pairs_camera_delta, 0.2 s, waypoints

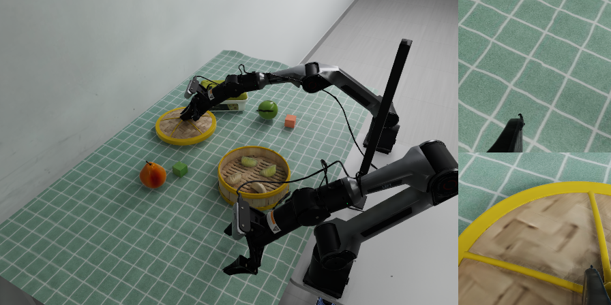R -161 -133 1347, -78 41 47, 11 -65 75, 18. L 2 224 869, -72 52 46, 1 -65 76, 99. Camera 840, 1 -76 -65

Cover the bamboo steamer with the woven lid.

R: position x=+25 y=-30 z=-67 rotation rx=+0.0 ry=-3.3 rz=+0.0 grip=-7 | L: position x=+0 y=+0 z=+0 grip=+1
